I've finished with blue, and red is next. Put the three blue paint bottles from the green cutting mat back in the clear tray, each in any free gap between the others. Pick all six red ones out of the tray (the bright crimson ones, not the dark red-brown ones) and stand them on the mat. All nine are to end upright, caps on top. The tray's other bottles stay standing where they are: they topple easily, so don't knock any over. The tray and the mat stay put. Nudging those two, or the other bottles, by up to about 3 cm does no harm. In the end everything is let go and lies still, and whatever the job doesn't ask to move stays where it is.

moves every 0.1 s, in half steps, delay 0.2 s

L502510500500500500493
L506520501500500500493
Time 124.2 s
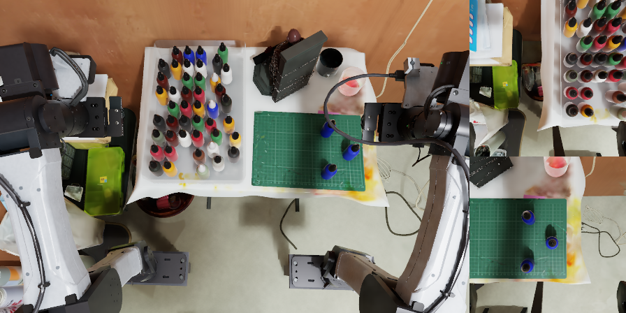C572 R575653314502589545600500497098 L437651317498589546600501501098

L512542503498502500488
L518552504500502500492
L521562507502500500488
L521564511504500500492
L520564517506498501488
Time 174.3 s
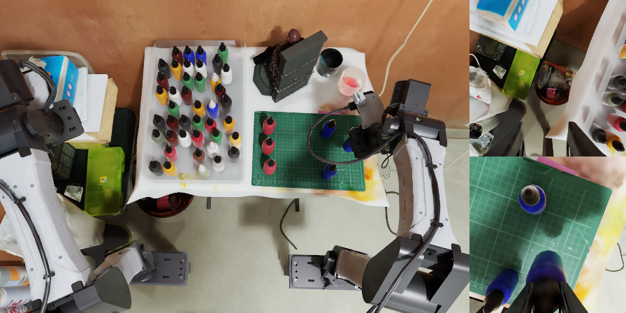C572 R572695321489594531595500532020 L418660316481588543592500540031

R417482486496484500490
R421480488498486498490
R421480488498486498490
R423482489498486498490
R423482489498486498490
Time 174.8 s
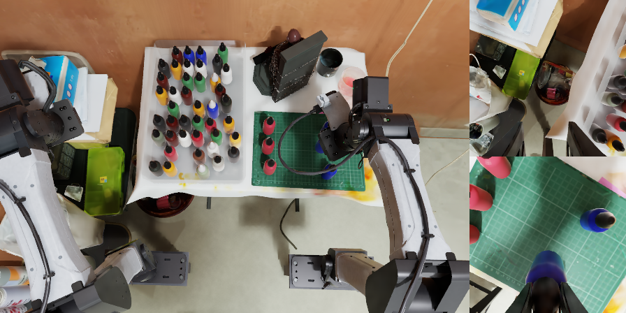C572 R554691319483594528588501548020 L418660316481588543592500540031

R423482489498486498490
R423482490496486498490
R423488490496486498490
R422498492495486495490
R422510492495486495490
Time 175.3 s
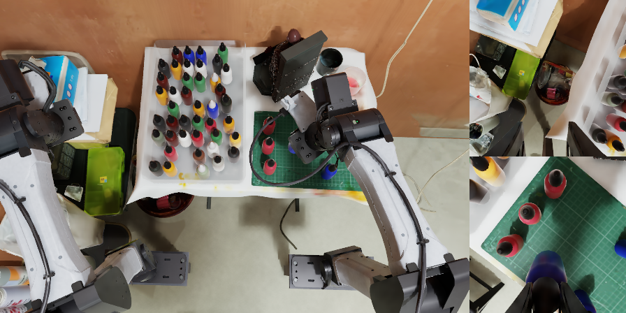C572 R536685317478594527579501562020 L418660316481588543592500540031

R420514492495486495490
R420514494497486496490
R418512498497486496490
R415510500499486496490
R415512502499486496490
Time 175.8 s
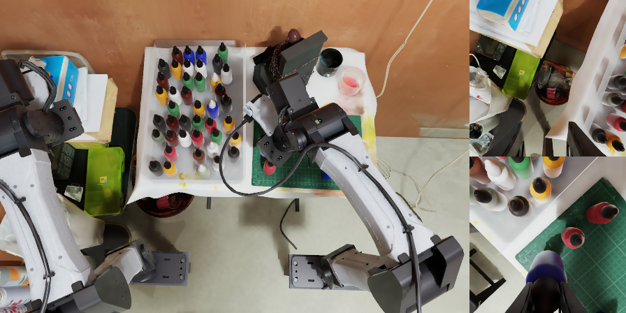C572 R519684314475594522568502573020 L418660316481588543592500540031

R413512499500484496490
R413512499500484496490
R413514499500484496490
R413514499500484496490
R416514498500484496490
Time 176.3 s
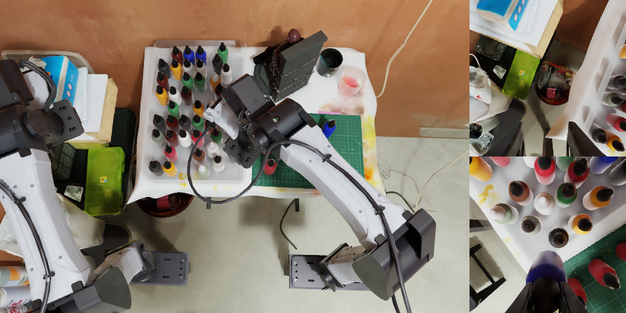C572 R501683312472594517557502582020 L418660316481588543592500540031

R416516498500484496490
R428516497499486494490
R440518497499488494490
R454520496499492494490
R462520495499492494490
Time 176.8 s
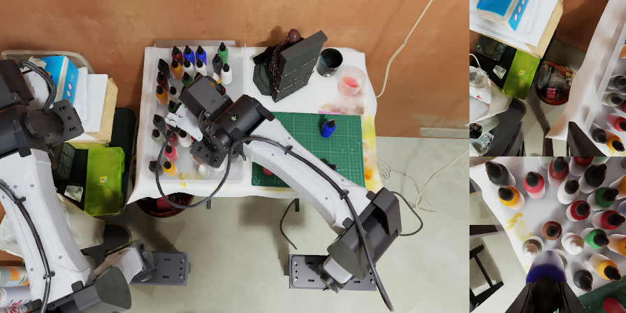C572 R484683311469594514545501589020 L418660316481588543592500540031

R464522496499492494490
R464524498499492494490
R474526499499494492490
R476528497499494492490
R478528497499494494490
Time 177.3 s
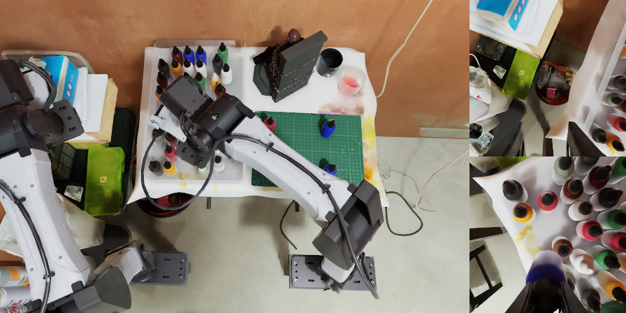C572 R477683311468594513541501591020 L418660316481588543592500540031

R478528497499494494490
R482528500499496494490
R480528500499496494490
R478528497499494494490
R476528497501494494490
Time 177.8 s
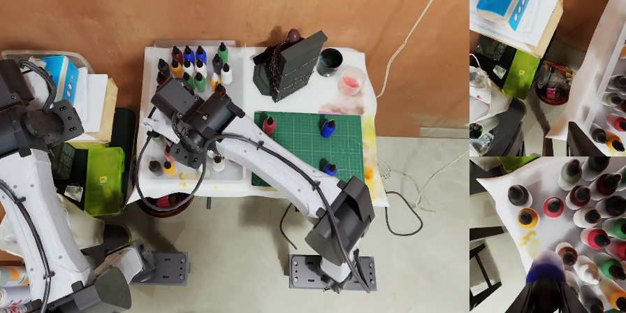C572 R474684311468594512538501592020 L418660316481588543592500540031

R478528495501494494490
R484526498500496496490
R488522501
R490520503
R490520503
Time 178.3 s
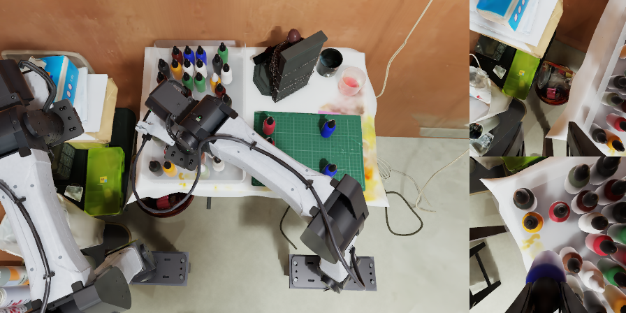C572 R471685310469594511536501593020 L418660316481588543592500540031

R490520503
R492520503
R494514503
R498508502
R500504502
hold
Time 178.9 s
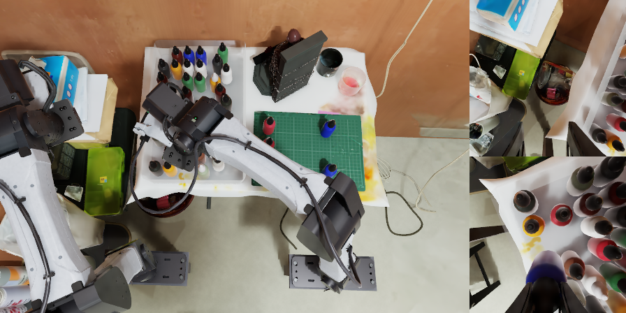C572 R470687310469595510535501594020 L418660316481588543592500540031

hold
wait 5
R505522495
R507544491
R507568491
R500562496
